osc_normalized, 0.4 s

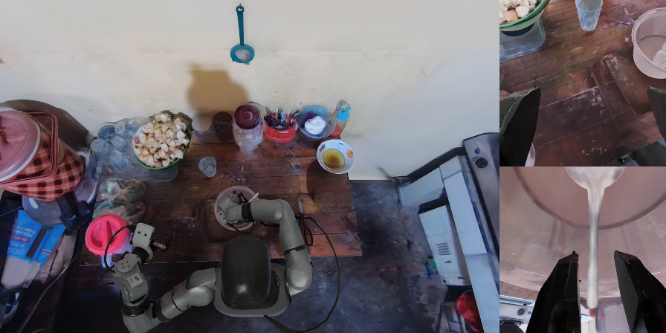R 277 12 95, 21 -33 -92, 81 59 -2, 25. L 164 282 249, 75 -28 -60, -36 -93 -1, 80. Camera 8 -3 1114, 38 -1 -92, -4 -100 -1

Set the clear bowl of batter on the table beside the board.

[-0.002, 0.003, 0.001, 0.001, -0.003, 0.007, 0.36, 0.000, 0.000, 0.000, 0.000, 0.000, 0.000, -1.00]
